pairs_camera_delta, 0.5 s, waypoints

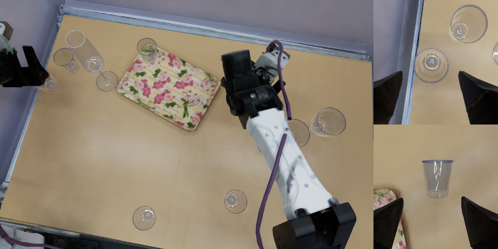R 182 -104 695, 45 -38 81, 78 61 -14, 83. L -457 -151 694, -1 -49 87, 100 0 1, 82. Camera 757, 0 -24 -97

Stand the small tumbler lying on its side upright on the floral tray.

R: position x=+12 y=-10 z=+1 rotation rx=-1.1 ry=+0.0 rz=+0.6 grip=-1 | L: position x=+1 y=+0 z=+0 rotation rx=+0.3 ry=-0.1 rz=-0.1 grip=+1
